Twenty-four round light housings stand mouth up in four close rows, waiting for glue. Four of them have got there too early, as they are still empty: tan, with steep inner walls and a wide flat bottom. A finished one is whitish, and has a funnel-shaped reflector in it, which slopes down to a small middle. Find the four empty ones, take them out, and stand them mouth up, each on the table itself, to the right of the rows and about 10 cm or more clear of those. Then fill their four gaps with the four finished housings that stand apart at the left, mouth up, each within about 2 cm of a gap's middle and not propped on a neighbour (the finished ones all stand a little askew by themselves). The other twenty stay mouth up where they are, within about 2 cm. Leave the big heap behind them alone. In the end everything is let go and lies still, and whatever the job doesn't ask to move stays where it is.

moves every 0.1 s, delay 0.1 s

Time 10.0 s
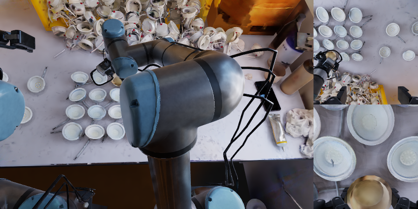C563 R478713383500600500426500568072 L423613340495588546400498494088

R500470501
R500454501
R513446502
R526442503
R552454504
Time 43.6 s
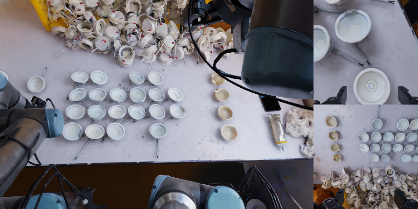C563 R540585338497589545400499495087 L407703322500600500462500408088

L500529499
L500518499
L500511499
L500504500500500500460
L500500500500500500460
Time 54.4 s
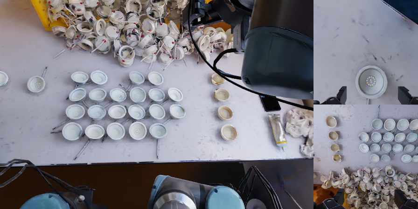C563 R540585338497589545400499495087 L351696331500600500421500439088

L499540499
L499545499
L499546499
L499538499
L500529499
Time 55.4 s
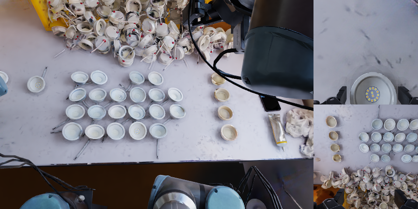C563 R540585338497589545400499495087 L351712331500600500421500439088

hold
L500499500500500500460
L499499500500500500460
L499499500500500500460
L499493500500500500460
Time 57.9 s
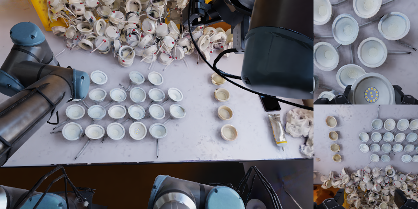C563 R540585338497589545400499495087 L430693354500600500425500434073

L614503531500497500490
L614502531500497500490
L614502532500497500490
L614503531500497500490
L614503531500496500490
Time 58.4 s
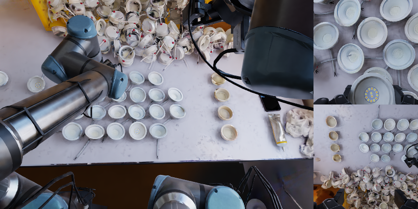C563 R540585338497589545400499495087 L464694364500600500428500431073

L614503531500496500490
L614503531500497500490
L614503531500497500490
L614503531
L613504531500497500490
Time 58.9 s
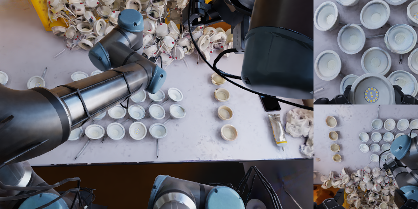C563 R540585338497589545400499495087 L498694374500600500430500429073

L613504530
L603504527
L594504525
L574503519
L556503514
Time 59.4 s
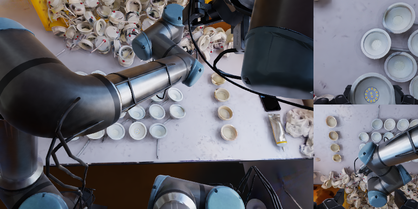C563 R540585338497589545400499495087 L527694383500600500432500427073

L536503509
L522503505
L512503502
L506502501
L503502500
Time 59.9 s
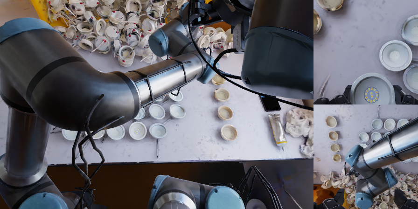C563 R540585338497589545400499495087 L541695386500600500432500427073

L502502500
hold
hold
hold
hold
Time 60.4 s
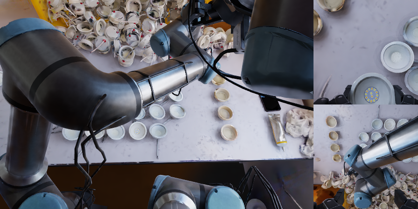C563 R540585338497589545400499495087 L541695386500600500432500427073

hold
L499505500
L499511501
L499526501
L500539501
L500544501
L500545501
L499537501
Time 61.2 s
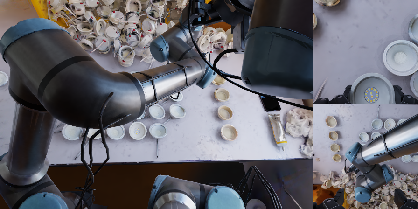C563 R540585338497589545400499495087 L542703386500600500432500427073

L499529501
L499519500
L499511500
L499506500500500500516
L499503500500500500516
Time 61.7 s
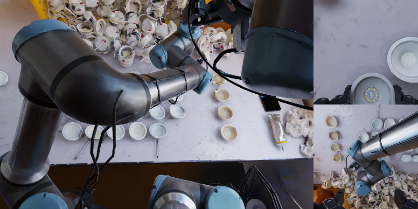C563 R540585338497589545400499495087 L542711386500600500432500427073

L499501501500500500516
L499500501500500500516
L499500501500500500516
hold
hold
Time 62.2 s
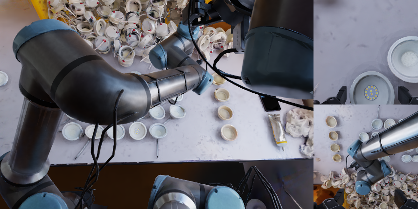C563 R540585338497589545400499495087 L541712386500600500432500427088

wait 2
L501493500
L501487500
L499469499
L498453500
L482448499
L467449498
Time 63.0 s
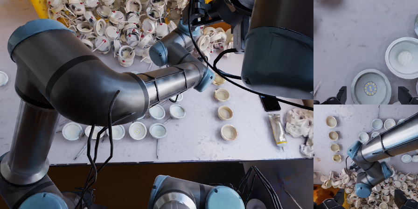C563 R540585338497589545400499495087 L541708386500600500432500427088

L442462496500498500500
L420475494500497500500
L404486493500496500500
L393493493500495500500
L388497493500494500500
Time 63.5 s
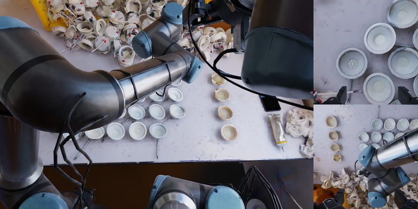C563 R540585338497589545400499495087 L523696386500600500433500426088

L385498492500494500500
L384499492500494500500
L383499491500493500500
L383499491500493500500
L383499491500493500500
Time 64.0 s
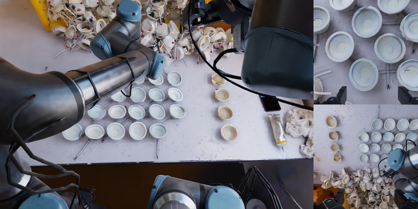C563 R540585338497589545400499495087 L488695384500600500438500421088

L383500491500492500500
L383500492501492500500
L383500492501492500500
L383500492501492500500
L383499491500492500500
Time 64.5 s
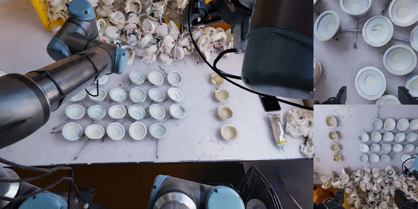C563 R540585338497589545400499495087 L457696382500600500444500417088

L383499491500492500500
L383499491500492500500
L383500491500493500500
L383500492500493500500
L383501492500493500500
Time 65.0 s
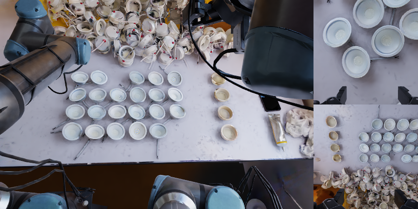C563 R540585338497589545400499495087 L421695380500600500451500413088

L383500492500493500500
L383500492500493500500
L383500491500494500500
L384501491500494500500
L393501492500495500500
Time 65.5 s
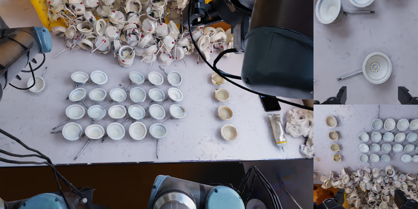C563 R540585338497589545400499495087 L383696378500600500458500409088

L403501493500496500500
L424501494
L442500495
L463500497
L478500498
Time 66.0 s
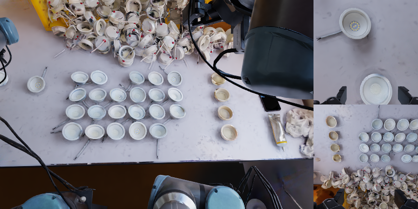C563 R540585338497589545400499495087 L356696376500600500462500408088

L489500499
L495500499
hold
hold
hold
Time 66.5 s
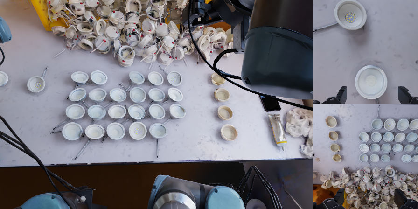C563 R540585338497589545400499495087 L351696375500600500462500408088

L502500500
L502500500
L502500500
L502500500
hold
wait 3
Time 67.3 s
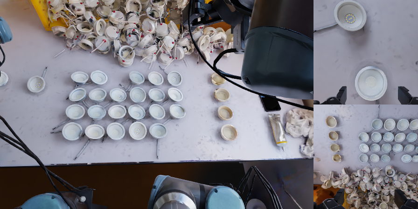C563 R540585338497589545400499495087 L352696375500600500462500408088

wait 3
L499505500
L499511500
L499526500
L499541499
L499546498
L499547498
L499539498
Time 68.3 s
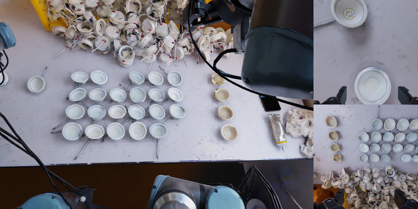C563 R540585338497589545400499495087 L352703375499600500462500408088

L500531498
L500521498
L500513498
L500507499500500499460
L500503499500500499460
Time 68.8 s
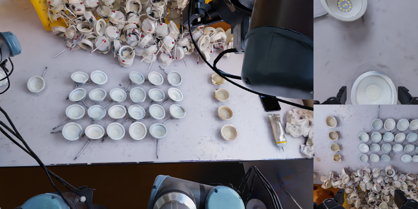C563 R540585338497589545400499495087 L352711375499600500462500408088

L500501499500500499460
hold
L500499499499500500460
L500498499499500500460
L500498499499500500460
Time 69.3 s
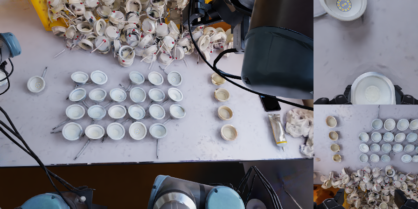C563 R540585338497589545400499495087 L352712375500600501462501408072

L500498499499500500460
hold
hold
hold
hold
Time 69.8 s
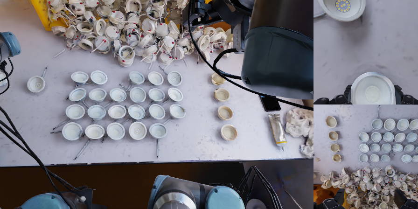C563 R540585338497589545400499495087 L352712375500600499462499408072

hold
L500493501
L500488501
L500471501
L501455500
L511447501
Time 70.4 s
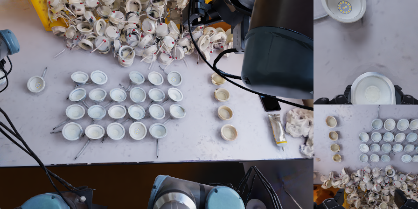C563 R540585338497589545400499495087 L351708375500600500462500408072

L521443501
L545456502500502500490
L565469504500503500490
L585483505500505500490
L599493505500506500490
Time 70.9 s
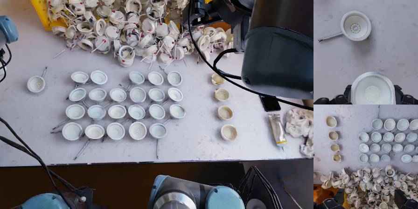C563 R540585338497589545400499495087 L358694376500600500461500408072

L607499505500508500490
L611501505500509500490
L613503505500509500490
L614503505500510500490
L615504506500510500490
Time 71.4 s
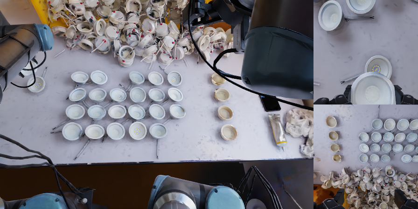C563 R540585338497589545400499495087 L392692378500600500453500412072

L615504506500510500490
L615504506500510500490
L615504506500510500490
L615503505500510500490
L615503505500509500490
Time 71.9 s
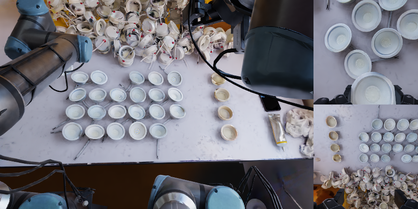C563 R540585338497589545400499495087 L427693381500600500444500417072

L615503505500509500490
L614504505500508500490
L604504506500507500490
L595504505500505500490
L574504504500504500490
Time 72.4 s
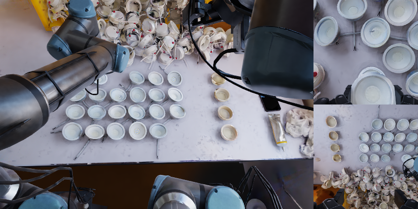C563 R540585338497589545400499495087 L461694383500600500437500422072

L556504502
L536503501
L521503500
L511503500
L505502500
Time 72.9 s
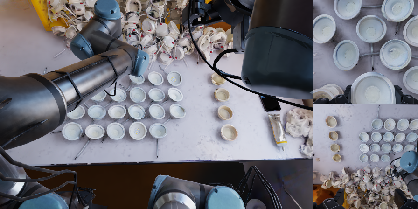C563 R540585338497589545400499495087 L477694383500600501435500424072

L502502500
L501502500
L500502499
L500502499
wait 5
L499505500
L499511500
L499525500
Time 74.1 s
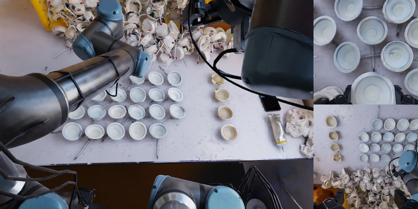C563 R540585338497589545400499495087 L478695383500600500435500424072

L499539500
L499544500
L499545500
L499537500
L499528500
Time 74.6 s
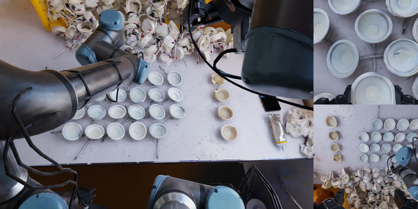C563 R540585338497589545400499495087 L478705383500600500435500424072

L499518500
L499511500
L499505500500500500517
L499502501500500500517
L499500501500500500517
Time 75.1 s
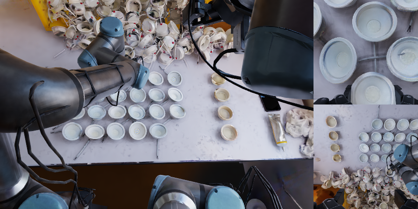C563 R540585338497589545400499495087 L478711383500600500435500424072

L499500501500500500517
L499500501500500500517
hold
hold
hold
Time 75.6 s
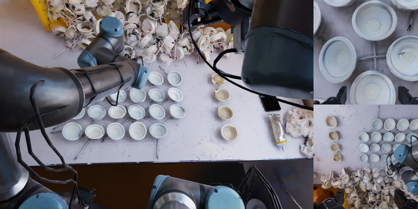C563 R540585338497589545400499495087 L477711383500600500435500424088

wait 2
L500494499
L500488499
L499471499
L498455500
L485450498500503500500
L471450496500505500500
L446463492500513500500
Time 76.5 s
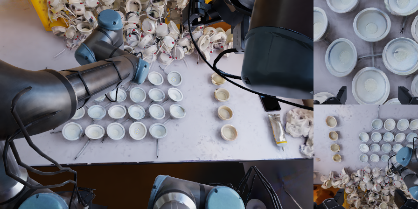C563 R540585338497589545400499495087 L477704383500600500435500424088

L426475489500520500500
L409486486500528500500
L398494483500534500500
L393498482500539500500
L390500482500542500500
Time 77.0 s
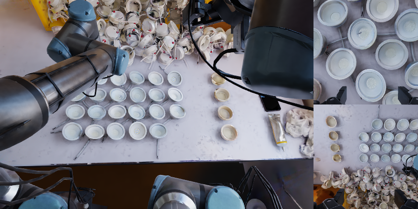C563 R540585338497589545400499495087 L457695381500600500422500438088

L389500482501544499500
L388500482501545499500
L388500482500543500500
L389500482500541500500
L399500483500534500500
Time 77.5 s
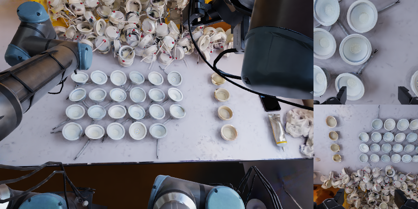C563 R540585338497589545400499495087 L421696375500600500402500482088

L408501485500529500500
L428501488500521500500
L445501490500514500500
L465501494500509500500
L480500496500505500500
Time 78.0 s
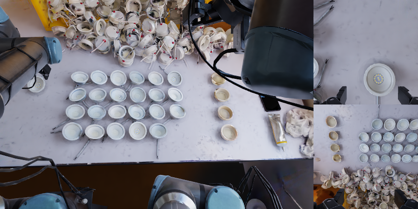C563 R540585338497589545400499495087 L397696371500600500400500509088

L489500498
L495500499
L498500499
hold
hold
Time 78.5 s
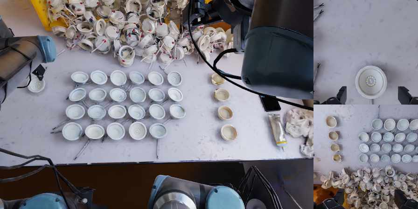C563 R540585338497589545400499495087 L392696370500600500401500513088

hold
L500506500
L500511500
L499527500
L499540500
L499545500
L500546500
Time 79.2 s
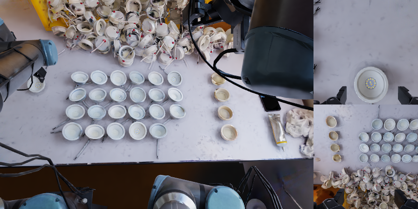C563 R540585338497589545400499495087 L391701370500600500401500513088

L500538500
L500530500
L500519500
L500511500
L500504500500500500460
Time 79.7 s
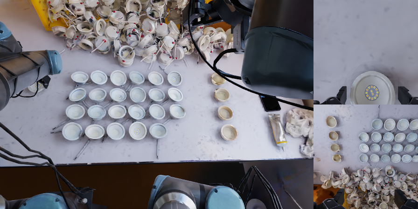C563 R540585338497589545400499495087 L391711370500600500401500513088

L500500500500500500460
L500499500500500500460
hold
L500499500500500500460
L500496499500500500460
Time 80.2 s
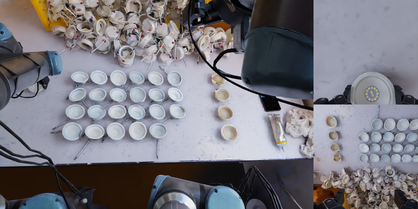C563 R540585338497589545400499495087 L391712370500600500401500513073

L500497500500499500460
L500497500500499500460
L500497500
L500498500
L500498501
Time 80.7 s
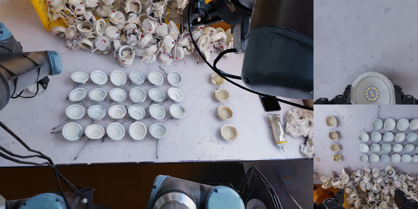C563 R540585338497589545400499495087 L391712370500600499401500513073

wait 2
L500493500
L500487500
L501469500
L501453500
L512446496500502500490
